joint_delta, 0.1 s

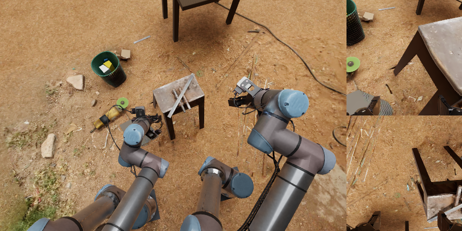R joints 46 -127 111 -95 -71 -42, 370 -314 208, 48 -1 -88, -3 100 -2, 88. L joints 51 -101 137 -158 -81 154, 465 103 -28, 50 -21 -84, -21 -97 12, 88. Camera 128 50 930, 31 -8 -95, -25 -97 0

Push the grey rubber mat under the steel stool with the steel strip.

L393403490521498634501
